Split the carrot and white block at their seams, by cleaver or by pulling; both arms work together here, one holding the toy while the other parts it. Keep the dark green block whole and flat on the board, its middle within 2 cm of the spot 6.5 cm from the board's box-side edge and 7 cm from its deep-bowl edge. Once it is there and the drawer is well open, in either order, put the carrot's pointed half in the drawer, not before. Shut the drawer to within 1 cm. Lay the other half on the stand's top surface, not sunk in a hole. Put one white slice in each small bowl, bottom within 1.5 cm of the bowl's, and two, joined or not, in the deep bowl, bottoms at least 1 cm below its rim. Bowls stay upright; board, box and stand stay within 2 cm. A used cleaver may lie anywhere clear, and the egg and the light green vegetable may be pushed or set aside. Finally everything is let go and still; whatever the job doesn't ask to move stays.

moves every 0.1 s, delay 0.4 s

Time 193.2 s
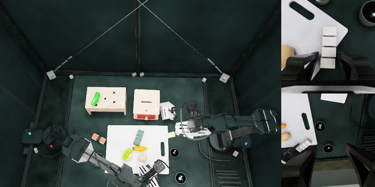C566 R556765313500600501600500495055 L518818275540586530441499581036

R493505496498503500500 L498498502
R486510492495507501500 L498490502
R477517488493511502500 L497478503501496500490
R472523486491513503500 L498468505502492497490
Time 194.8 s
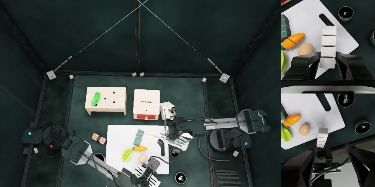C566 R531783300487596477590502456055 L514807280533579552419495559030

R497511492498502500500 L503489500500499497490
R499509493 L504490499500499497490
R500509492 L504490499
R501509492 L504490499
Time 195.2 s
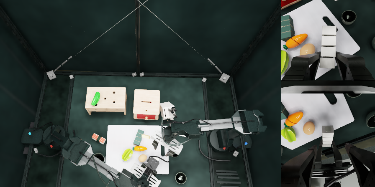C566 R525788297483595473585501447055 L513806281532577555416495555030

R501510493499500499500 L503490498
R501509494 L502491498
R502507495 L502493499
R503504495 L501494499
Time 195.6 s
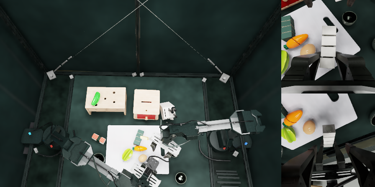C566 R523790296482594472584501446055 L514806281532577556416495554030

R504503496 L501497500
R504503497 L500498500
R504502497
R504502497
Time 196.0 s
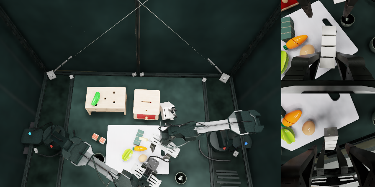C566 R522792295481594472584500446055 L514804281533576556416497554030

R503502498
R502500499
hold
hold
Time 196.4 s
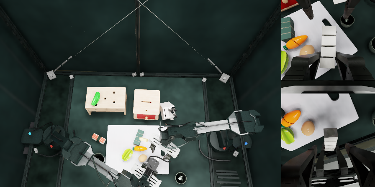C566 R523793294482594472584500446055 L514804281533576556416497554030

hold
hold
hold
hold
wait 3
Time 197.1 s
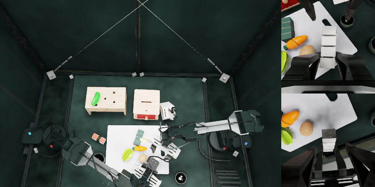C566 R523793294482594472584499446055 L514804281533576556416497554030

R498509499500502500493
R496518497500504500493
R495523495500503500495
R496526495
R497519497
R499511499
R499505500
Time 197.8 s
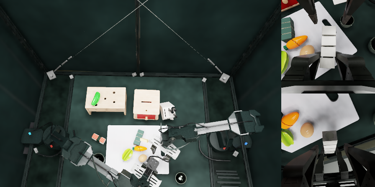C566 R522796293481594472583500444049 L514803281533576555416497554030

R500504500
R500504500
R500503500
R500502500500499500470
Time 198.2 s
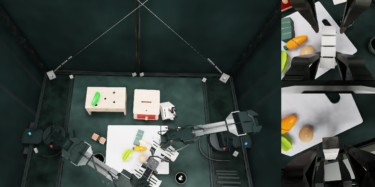C566 R522800292480594472582500443048 L514803281533576555416497554030

R500500499500499500470
R500501500500500500482
R501500500500500500490
R501500500500500500490
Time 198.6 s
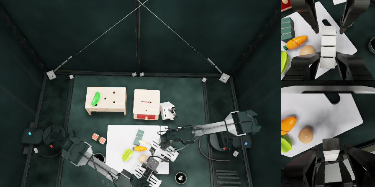C566 R522801292481594472582500443042 L514803281533576555416497554030

R500500500500500500490
R500498500496500503490
R500497500492500506490
R500494500488500509490
R500492501486501510490 L500500502
R500491501485501511490 L500501502
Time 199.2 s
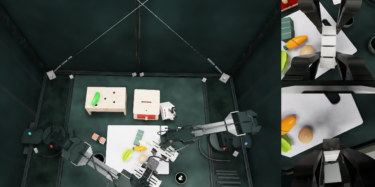C566 R522801292481594471582500443029 L514804281533576555416498554030

R500490500484502511490 L500502502
R506487506489502507490 L499503501
R511484514495502503490 L500502501
R522496515503501498490 L500501501
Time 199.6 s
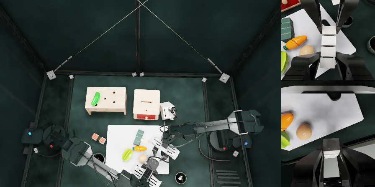C566 R522802292473587459583500445029 L514803280534576555416498555030

R529509516509501494490 L501500501
R531516512511501493490 L501500500
R530517509511500493490
R527516507510499493490
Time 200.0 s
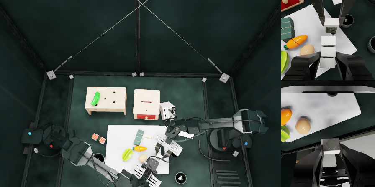C566 R525798294467581451583499444029 L514803281533576555416498554030

R523514506509499494490
R520513505507500495490
R516511504506500496490
R509506503504500497490
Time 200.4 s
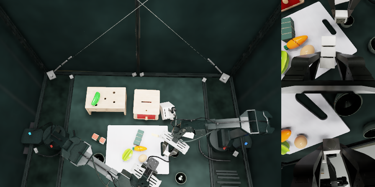C566 R534803298473588460582499443029 L514803281533576555416498554030

R507505502503500498490
R507505502503501498490
R508505502503501498490
R507505501503500498490
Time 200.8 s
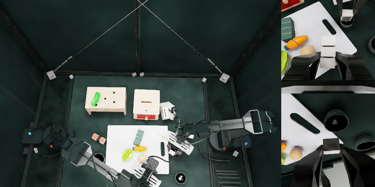C566 R542807300479592468582499443029 L514803281533576555416498554030

R507505502503500498490
R507506502503500497490
R505504502
R503502501
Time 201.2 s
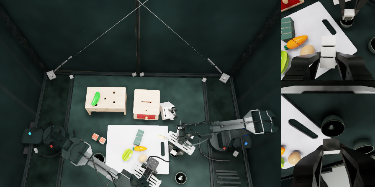C566 R544809301481594472582500443029 L514803281533576555416497554030

R502501501
hold
hold
hold
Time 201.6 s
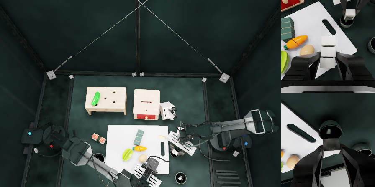C566 R546810301483595475583500444029 L514803281533576555416498554030

hold
R500507500
R500512500
R499515499
R499517499
R499512499
R499506499
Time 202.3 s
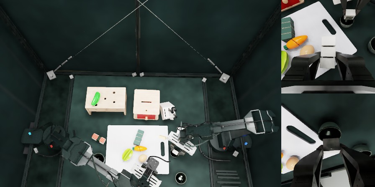C566 R547811302483595475582500443029 L514803281533576555416498554030

R499502499
hold
R500501500500499500514
R500501500500499500507
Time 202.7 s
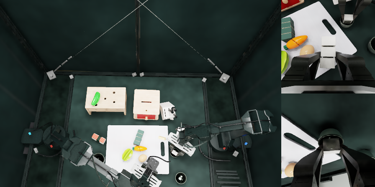C566 R547816302483595475582499443029 L514803281533576555416498554030

hold
hold
hold
hold
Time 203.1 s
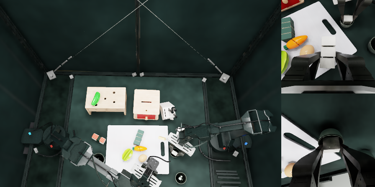C566 R546816302483595475582499443035 L514803281533576555416498554030

hold
R498488500500500500517
R495477499500500500517
R479474496499500502510
R466476494499501503500
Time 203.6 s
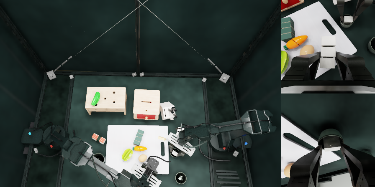C566 R546816301484595475582499443036 L514803281533576555416498554030

R459479493
R469484494
R464477487499500503500
R456468480498500503500
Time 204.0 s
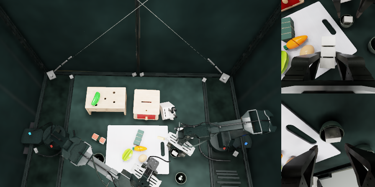C566 R544811301484595474583499444052 L514803281533576555416498554030

R459470477498500503500
R471479481
R479485486
R483487489
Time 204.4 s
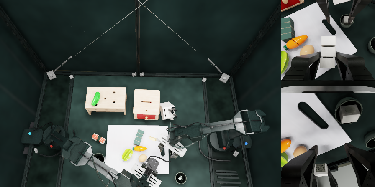C566 R532806298483595474582498443052 L514803281533576555416498554030

R488493492
R491497493
R492498494
R492498494
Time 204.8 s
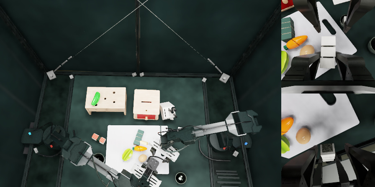C566 R523801291483595472582498443052 L514803281533576555416498554030

R492499494499500503500
R492498494499500503500
R494497496
R496495497
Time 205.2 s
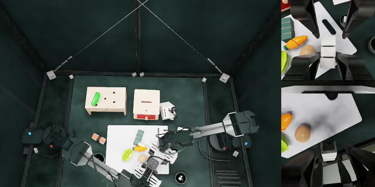C566 R521802289483595472582498443052 L514803281533576555416498554030

R497494498
R497494498
R497494498
R497494498
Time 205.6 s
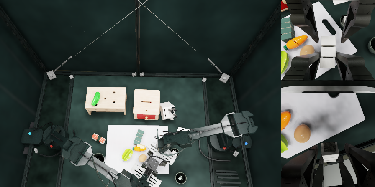C566 R519803288483594472582498443052 L514803281533576555416498554030

R497494499
R498495499
R498496500
R499497500
R500497500
R500498500
hold
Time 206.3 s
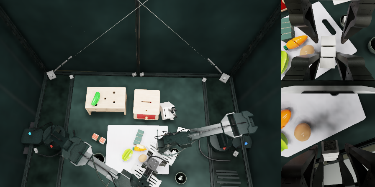C566 R519803288482594472582499443052 L514803281533576555416498554030

hold
hold
R499500500
hold
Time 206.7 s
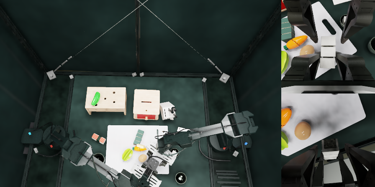C566 R519802288481594472583500443052 L514803281533576555416498554030

hold
R499501500
hold
hold
R499502500
R499502500
R499502500
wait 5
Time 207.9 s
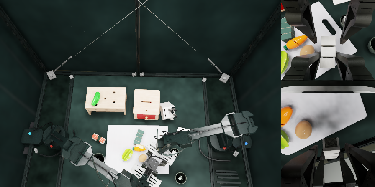C566 R518802288481594472582500443052 L514803281533576555416498554030

R500500500500499500465
R500500500500499500465
R500500500500500500478
R500499500500500500489
R500499500500500500489
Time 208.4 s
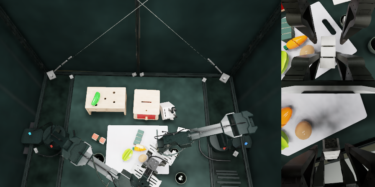C566 R518802288481594472582500443046 L514803281533576555416498554030

R500500500500500500489
R500498500496500503490
R500496500492500506490
R500494500488501509490
R501493502485501510490 L500501503
R500491501484502511490 L500501503
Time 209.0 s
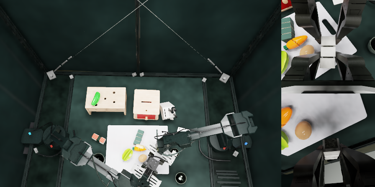C566 R518802288481594471583500444029 L514803280533576555416498554030

R500489500483503511490 L500501503
R507486507489503508490
R513482513494503504490 L500502502
R524489502500502500490 L491503500498500502490
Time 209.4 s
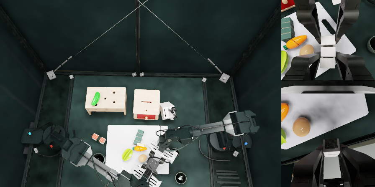C566 R518802287474588459584499446029 L514803280534576555416498554030

R532499488504501497490 L483503500498501502490
R537512479507500493490 L479498502497501501490
R527512484506499495490 L486490500
R525513485506499496490 L478490500497500500490
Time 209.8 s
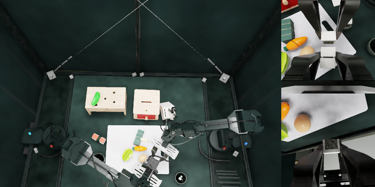C566 R520799290467581451583500444029 L514803281533577555416498554030

R529516485507500494490 L467492502496500501490
R535517479509500494490 L460491503495501501490
R527514485507499495490 L470492500496502501490
R526514485507499496490 L469493500496502501490
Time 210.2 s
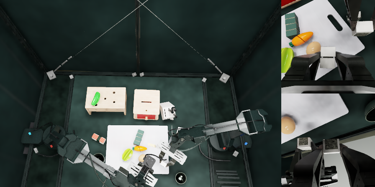C566 R530799284470585456583500444029 L508806283530579553416496554030

R528516486507500494490 L464495502495501502490
R534518480509499493490 L458495502494501502490
R526515486507499495490 L470495500496501501490
R521513491506498496490 L469497500496501501490
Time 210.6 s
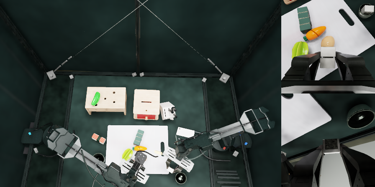C566 R538802278474589462583500444029 L498805285528582550415497553030

R517512495505500496490 L464498502496501502490
R519512494505500496490 L458498502495501503490
R516511495504500497490 L469499501496502502490
R510509499503500498490 L469499501496502502490
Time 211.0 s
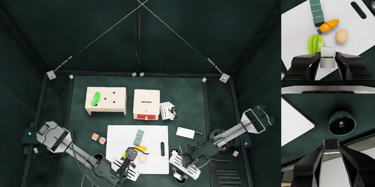C566 R547806272479593469583500444029 L487804286525586545415497553030

R505507503 L463500503496501503490
R504507504 L458500504495501503490
R504507504 L469501502497501502490
R504506504 L469502502497501502490
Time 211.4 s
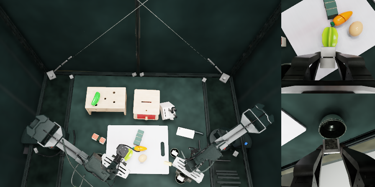C566 R551807269482594473583500444029 L474803288523589539416498553030

R502504503 L468502503497501503490
R501503502 L468502502497501503490
R501502501 L472503502497501503490
R501502501 L477503501498501502490
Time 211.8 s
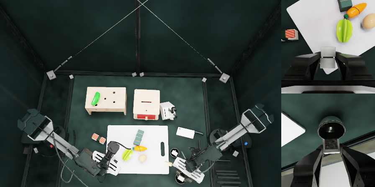C566 R552808269482595474583500444029 L462803290520592534416498553030

L481503501499501502490
L484503500499502502490
L487504500
L488504500
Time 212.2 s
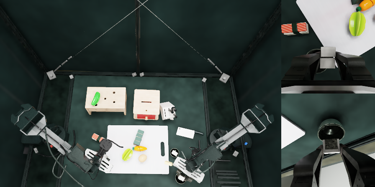C566 R553809269483595474583500444029 L453802291518594530415499553030

L488504500500501502490
L489504500
L489504501
L492504500
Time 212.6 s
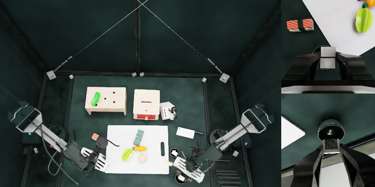C566 R553809270483595474583500444029 L448802291517595528415499553030

L494504500
L496504500
L497504500
L497504499
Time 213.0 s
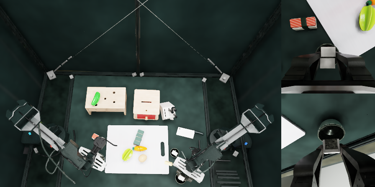C566 R553809270483595474583500444029 L446802292516595527416500554030

L497504499
L497504500
L499503500
L499503501
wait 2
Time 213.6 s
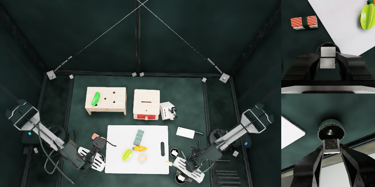C566 R553809270483595474583500444029 L445802292516595527416499554029

hold
hold
R500507499 L500506499
R501514499 L500512499
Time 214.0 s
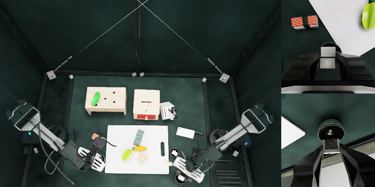C566 R553809270483595474583500444029 L444803292516595528416498554029

R502519499 L500518499
R502520498 L501521500
R502513498 L501520500
R502506498 L501518500
R501501498 L500511500
R501500498 L500505501
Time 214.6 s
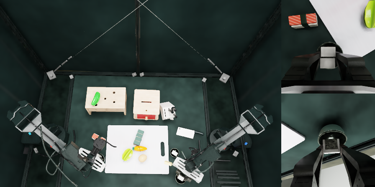C566 R553814270482595475582500442029 L444807292515595528416498554029

R502500498
R502500498
R501500499500498500514 L500501500499500500514
R501500499500499500506 L500501500499500500506
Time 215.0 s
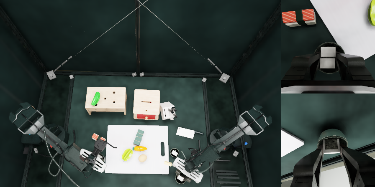C566 R553816270482595475582500442029 L444813292515595528416498554029

hold
hold
hold
hold
